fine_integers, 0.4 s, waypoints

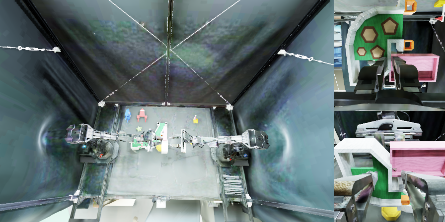R 31 -29 226, 1 98 -21, 100 -1 0, 33. L 32 19 222, 0 -98 -21, 100 0 1, 6. Camera -234 9 1226, 45 -1 -90, 2 -100 2
3064,-2908,22556,-13736,-13556,-11104,3284,3239,1941,22198,13690,13558,-10975,629

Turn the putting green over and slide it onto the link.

2892,-1149,22203,-13688,-13479,-11069,3352,3394,1938,21933,13709,13621,-10928,0
